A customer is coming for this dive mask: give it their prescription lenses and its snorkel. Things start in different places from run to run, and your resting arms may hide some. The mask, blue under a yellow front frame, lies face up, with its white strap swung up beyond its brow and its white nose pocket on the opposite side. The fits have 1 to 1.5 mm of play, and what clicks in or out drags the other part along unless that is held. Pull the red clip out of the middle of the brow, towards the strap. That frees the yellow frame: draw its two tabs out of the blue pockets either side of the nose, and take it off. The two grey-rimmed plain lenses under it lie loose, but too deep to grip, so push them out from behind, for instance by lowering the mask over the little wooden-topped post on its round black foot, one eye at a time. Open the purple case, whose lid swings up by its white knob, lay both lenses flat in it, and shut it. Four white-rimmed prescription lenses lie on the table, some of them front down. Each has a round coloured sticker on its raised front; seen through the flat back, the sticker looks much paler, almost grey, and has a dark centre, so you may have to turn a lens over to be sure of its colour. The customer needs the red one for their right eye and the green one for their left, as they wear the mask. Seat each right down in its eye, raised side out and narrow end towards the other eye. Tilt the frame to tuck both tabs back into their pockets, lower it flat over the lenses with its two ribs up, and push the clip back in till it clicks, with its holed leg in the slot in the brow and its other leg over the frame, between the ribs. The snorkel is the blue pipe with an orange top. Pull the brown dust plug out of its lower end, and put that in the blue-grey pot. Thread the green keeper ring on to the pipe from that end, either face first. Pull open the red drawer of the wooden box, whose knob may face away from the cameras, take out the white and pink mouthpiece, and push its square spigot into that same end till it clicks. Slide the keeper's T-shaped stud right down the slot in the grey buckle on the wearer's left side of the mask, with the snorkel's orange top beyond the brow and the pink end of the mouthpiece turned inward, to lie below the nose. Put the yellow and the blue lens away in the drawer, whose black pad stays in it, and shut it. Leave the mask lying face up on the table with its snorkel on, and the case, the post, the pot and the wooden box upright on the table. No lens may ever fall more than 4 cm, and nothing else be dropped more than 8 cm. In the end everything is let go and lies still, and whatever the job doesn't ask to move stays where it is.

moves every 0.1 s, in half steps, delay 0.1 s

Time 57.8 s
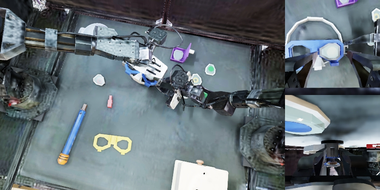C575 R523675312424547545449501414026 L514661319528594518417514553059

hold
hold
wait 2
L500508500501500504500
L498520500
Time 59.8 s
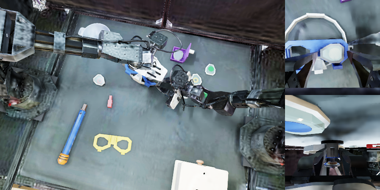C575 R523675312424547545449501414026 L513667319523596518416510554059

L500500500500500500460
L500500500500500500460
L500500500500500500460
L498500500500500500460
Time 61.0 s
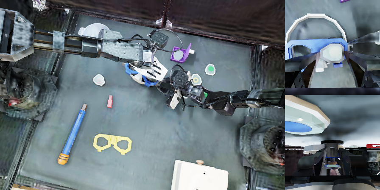C575 R523675312424547545449501414026 L514662319523596517421508561048

R500492500 L572458568506574497490
R498482498499500496490 L577484581506576499490
R496474501 L583502582504578499490
R496466501500500498490 L586512579504580499490
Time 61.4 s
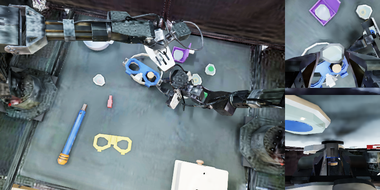C575 R523674313426549545448501414026 L527658331530595508464504593048

R494464499500500498490 L582524578504578499490
R494464499497500496490 L577532573504574497490
R494464499 L562540559502562498490
R494464499500498498490 L552544547502550498490
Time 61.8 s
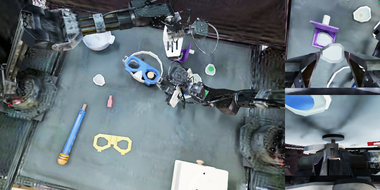C575 R523670313427552545448501415026 L541665344530595497513499599048

R495452497 L532538531500532498490
R496440499 L520530519500520498490
R494428477500492502490 L512512510499508496490
R491426453500484500490 L505500507
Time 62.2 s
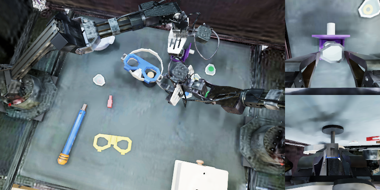C575 R523662312427553544449501414026 L545672347528596493529499596048

R487450409500472498490 L505490507
R481482369501462496490 L503490506
R483518355499458496490 L501490506
R488538362499460494490 L501490506
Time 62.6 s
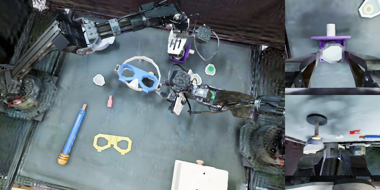C575 R519657295421554529466502406026 L545672347529595493529498596048

R493548387499468496490 L501490506
R496562405499474496490 L501490504
R499568429499480496490 L502490502
R502568445497484496490 L502490500
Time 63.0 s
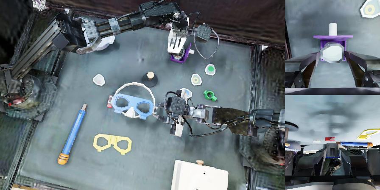C575 R517665278417554516482502402026 L545672348530595492529499596048

R505560464497490496490 L500492500
R508556476499492494490 L502494500
R507536484499494496490 L500492502
R510524488 L500494498
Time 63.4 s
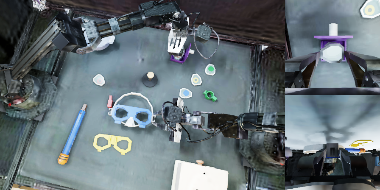C575 R517671275417555512486501401026 L545672348530595492529499596048

R508514490 L502494500
R509512492
R509512492
R509512492
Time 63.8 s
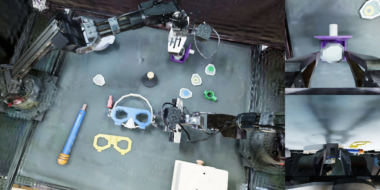C575 R517672275417555511488502401026 L545671348530595492529499596048

R509510492
R505508493
R501502496
hold
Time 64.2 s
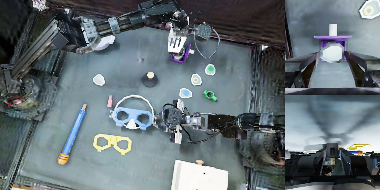C575 R518674274418556511488501401026 L545671348530595492529499596048

hold
hold
L498504500
L500504500
L498504500
L498504500
L498504500
L498504500
L500504498
hold
L498504498
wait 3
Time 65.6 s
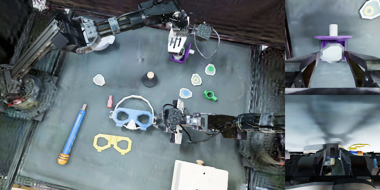C575 R518674274418556511488501401026 L545671348530595492529498596048

hold
R502504500500500498490 L500508500498500502490
R502510500 L501518496
R506516499499500496490 L502522498499500504490
R504518499 L502528498
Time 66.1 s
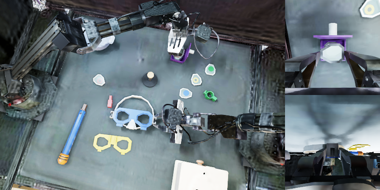C575 R518674274418556511488501401026 L545673348529595492529500596048

R506520499499500494490 L504528497497500505490
R506518499 L505528495
R504516499 L503518495
R506514499 L503508495
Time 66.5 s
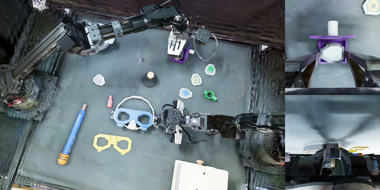C575 R518676274419557511488501401026 L545677348527596491529501596048

R506512497 L504504497
R504510497 L504506497
R504510499 L503506495
R506512497 L502502498
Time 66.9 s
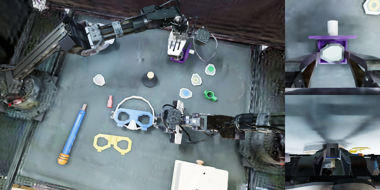C575 R518676274419558511488501401026 L545678348527596491529501596048

R504508499
R504506499 L502500498
R502504500
hold
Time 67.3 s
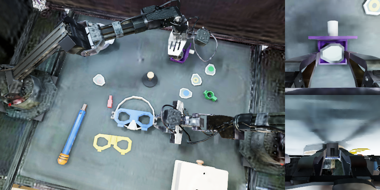C575 R518677274419558511488501401026 L545678348527596491529501596048

hold
hold
R502502500500500498521 L502498498500500502514
R500500500500500500521 L500500498500500502508
R500500500498502500518 L498502500500500502506
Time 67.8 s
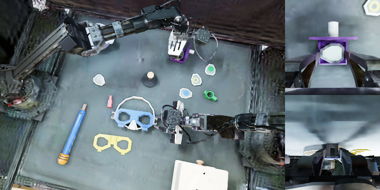C575 R519678273420559510488501401043 L545677348527596491528502596056

L500500500
R516484499 L496482499
R534470496 L493462497500496502500
R557452524509506492500 L465440486501484504500
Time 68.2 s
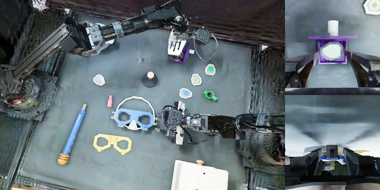C575 R521678273420560510488501401045 L544678348525596490528502596056

R576444555519510482500 L439418477500474502500
R588448599524520467460 L405416461501464504505
R593456627522528457460 L379432454499456506505
R592466643513530449468 L362454449498454509500
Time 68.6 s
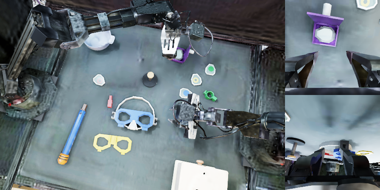C575 R537670285434571524483517403012 L530665342523597495505504600059

R582466651506532448488 L354468448498454511500
R574474651492530447500 L349484447498454513500
R572478651483528444500 L348494448498456513500
R566490642474524448500 L349506447498456513500
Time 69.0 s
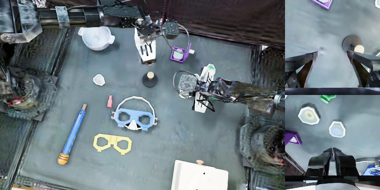C575 R549667307463587531477523406000 L508661334519598498478506597060

R562498633467520453500 L349516447498456513500
R550506615465512464500 L358526450498458513500
R542510602464510470500 L365534452498460513500
R531518576467506478500 L383542461498464513500
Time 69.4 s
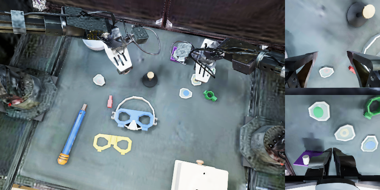C575 R560669328492599514474512404000 L484662324514599501450506587060

R521524555473504485500 L396548465498470513500
R510512533484502493500 L414554474498476511500
R502498520 L426556477498480511500
R496488513 L446554486498486511500
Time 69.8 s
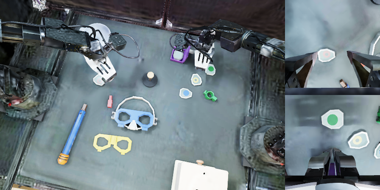C575 R564674335502600499473499404000 L468668318510600501434506575060

R496488513 L461548489500490508500
R496488513 L474536493500496508500
R496486513 L481526496500500508500
R500490510 L481520497500502508500
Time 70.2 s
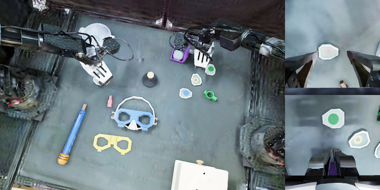C575 R563673336502600498473499404000 L465673317509600501429506571060

R499492506 L481520497500502508500
R499496504 L483518497500502508500
R498496502 L484516499500500508500
L487512498
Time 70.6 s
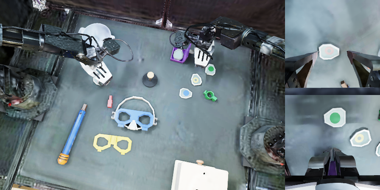C575 R563673336501600499473499404000 L464674317507600501430504571060

L491508498
L494506499
hold
hold
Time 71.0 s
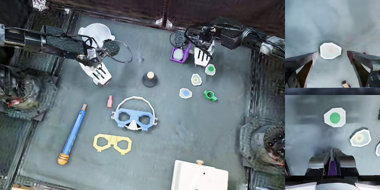C575 R563673336501600499473499404000 L462675317505600501430503571060

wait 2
R485494505
R469490510
R459490510
R454494505
